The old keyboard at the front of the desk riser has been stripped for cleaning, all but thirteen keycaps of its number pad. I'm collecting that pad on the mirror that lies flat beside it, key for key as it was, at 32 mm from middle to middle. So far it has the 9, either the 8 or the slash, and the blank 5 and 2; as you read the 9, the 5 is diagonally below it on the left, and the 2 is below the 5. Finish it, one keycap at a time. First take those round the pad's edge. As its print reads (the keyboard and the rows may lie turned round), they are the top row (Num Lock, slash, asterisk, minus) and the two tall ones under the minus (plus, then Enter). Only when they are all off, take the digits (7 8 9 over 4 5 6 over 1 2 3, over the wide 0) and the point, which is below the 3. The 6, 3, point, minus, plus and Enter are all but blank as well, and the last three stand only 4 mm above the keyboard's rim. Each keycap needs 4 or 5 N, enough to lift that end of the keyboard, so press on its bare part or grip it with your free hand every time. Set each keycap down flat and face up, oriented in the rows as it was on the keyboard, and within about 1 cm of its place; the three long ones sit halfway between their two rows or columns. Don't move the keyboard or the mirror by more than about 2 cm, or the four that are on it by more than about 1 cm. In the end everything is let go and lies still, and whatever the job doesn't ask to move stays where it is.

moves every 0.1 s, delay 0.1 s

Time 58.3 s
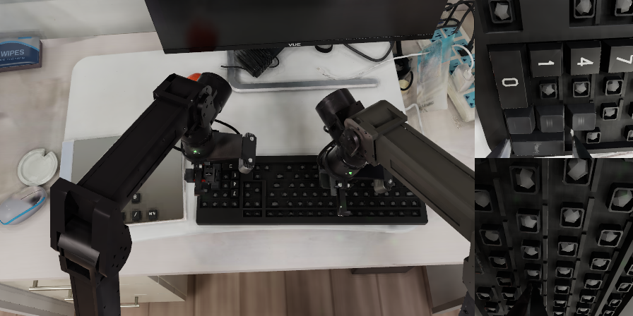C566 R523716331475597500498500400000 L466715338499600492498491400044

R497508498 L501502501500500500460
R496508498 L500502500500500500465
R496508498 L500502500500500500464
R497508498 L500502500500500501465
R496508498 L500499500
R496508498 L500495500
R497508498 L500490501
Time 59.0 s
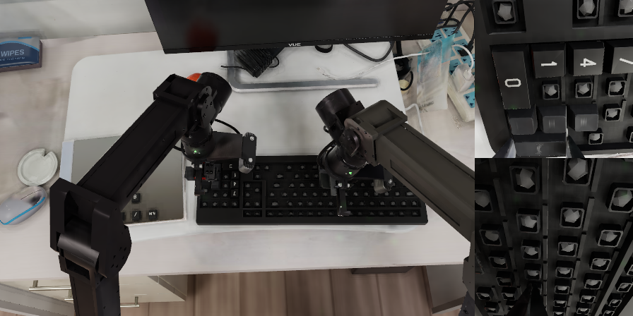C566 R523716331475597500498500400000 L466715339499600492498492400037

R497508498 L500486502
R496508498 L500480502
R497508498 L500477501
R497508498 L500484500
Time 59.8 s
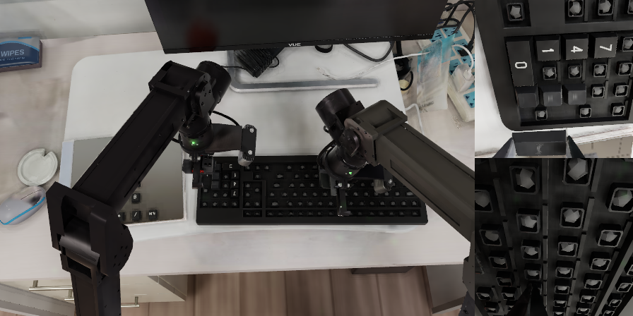C566 R523716331475597500498500400000 L466708339499600491498491400037

R496508498 L500498501
R496508498
R497508498
R497508498
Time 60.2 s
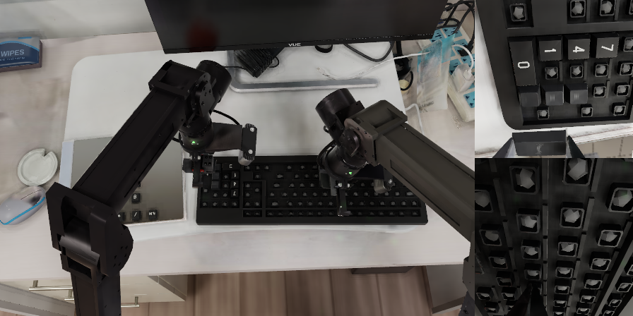C566 R523716331475597500498500400000 L467708340499600492498492400037

R496508498
R496508498
R497508498
R496508498
R496508498 L485498502
R497508498 L470495503501498500490
R496508498 L472495503
R496508498 L472497503
R496508498 L470501502501501499490
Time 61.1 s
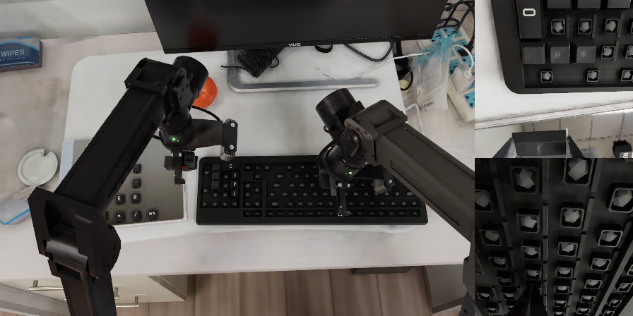C566 R523716331475597500498500400000 L457706340498600493500493400037

R497508498 L463501504
R497508498 L463500506502500499490
R496508498 L464502505
R496508498 L465502504
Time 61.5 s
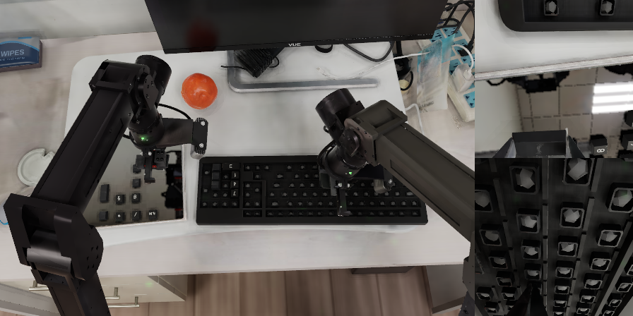C566 R523716331475597500498500400000 L442706342499600494502494400037

R497508498 L465503504502501499490
R497508498 L464504504
R496508498 L465504505
R496508498 L466507505501500499490
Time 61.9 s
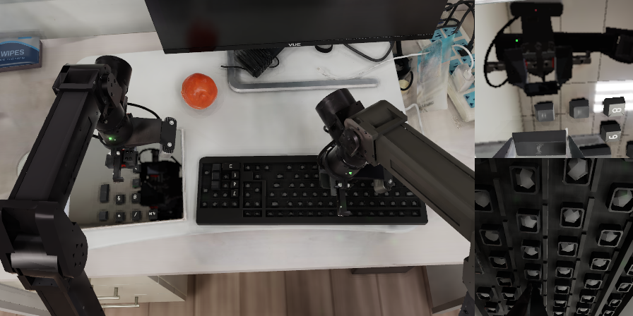C566 R523716331475597500498500400000 L426707344499600496504496400037

R496508498 L466510505
R497508498 L473511504501500499490
R496508498 L482514502
R496508498 L489517502501501499490
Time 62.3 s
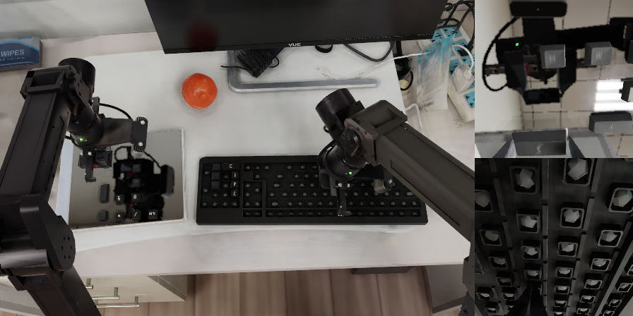C566 R523716331475597500498500400000 L416710345499600497505497400037

R497508498 L494517503
R496508498 L498515502
R496508498 L501512501
R497508498 L501509501
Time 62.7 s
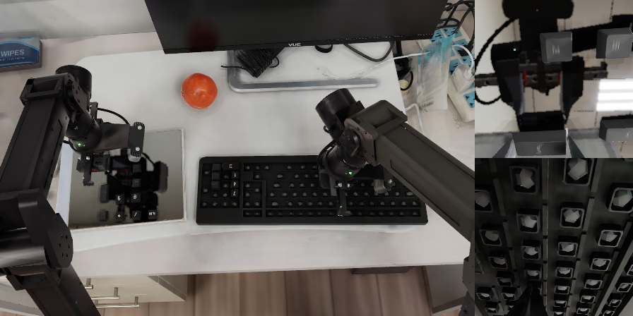C566 R523716331475597500498500400000 L415715345499600497505497400037

R497508498 L501507501
R497508498 L502507501
R497508498 L501505500500500498514
R496508498 L501504500500500498509
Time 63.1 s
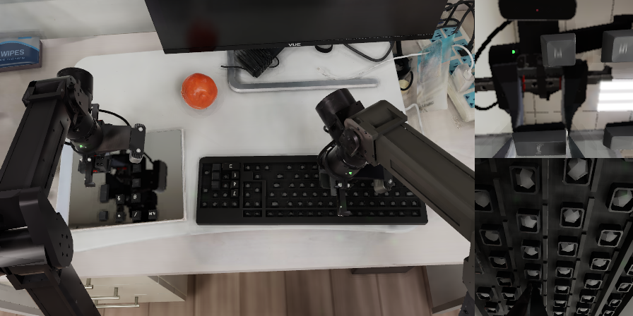C566 R523716331475597500498500400000 L415716345499600498505498400038

R496508498 L501503500500500499506
R497508499 L501503500
R497508498 L501503500
R496508498 L501502500
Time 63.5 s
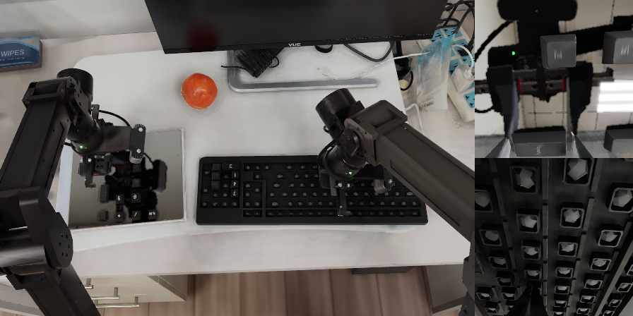C566 R523716331475597500498500400000 L414717345499600498505498400045

R496508498 L501494500
R497508498 L502486500500498499500
R496508498 L506484499500490500500
R496508499 L509486496500482500500
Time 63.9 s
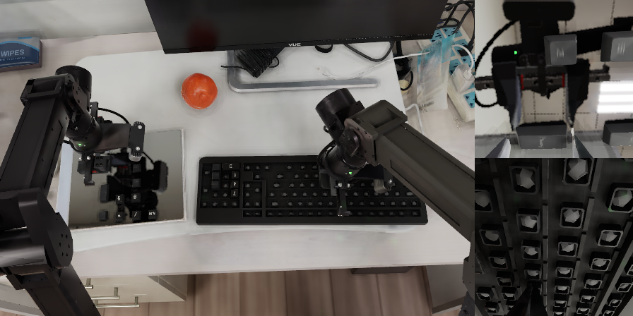C566 R523716331475597500498500400000 L415714346500600498509498400045

R496508498 L517488494499478501500
R497508498 L523487493500476501500
R497508498 L530489491500476502494
R496508498 L532490489500476502494
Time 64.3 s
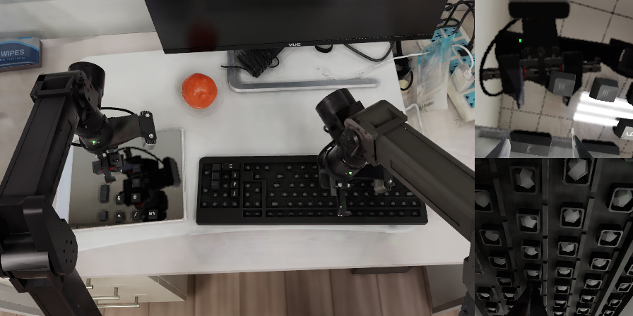C566 R523716331475597500498500400000 L424710343500600497535498406042

R496508498 L520494492499483502500
R497508498 L520494492499484502494
R497508498 L526493491500483502494
R496508498 L527493491500485502500
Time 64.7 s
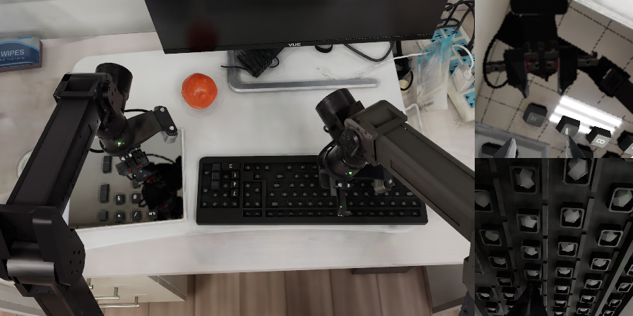C566 R523716331475597500498500400000 L435709340499600496553497415034

R496508498 L527494491500484502494
R497508498 L529495490500482502494
R497508498 L529495491500484502500
R496508498 L529495490500483502494
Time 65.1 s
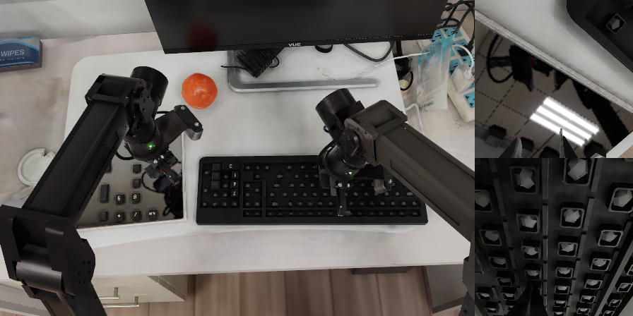C566 R523716331475597500498500400000 L449707336498600495569498428028

R496508498 L531495491500482502494
R497508498 L529495492500483502500
R496508498 L529497492500482502500
R496508498 L531498491499480502500
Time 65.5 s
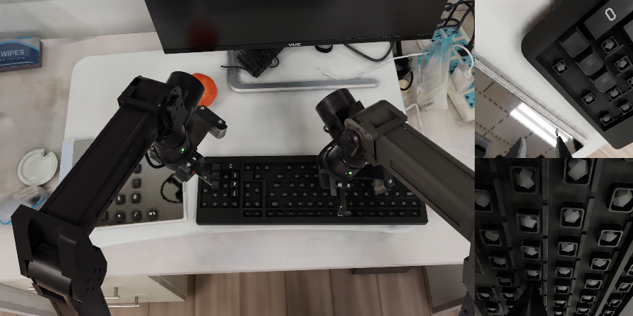C566 R523716331475597500498500400000 L460706333498600495581499441023

R497508498 L526499492499483502500
R497508498 L526499492499482501500
R496508498 L527499492500481501500
R497508498 L522499494500485501500
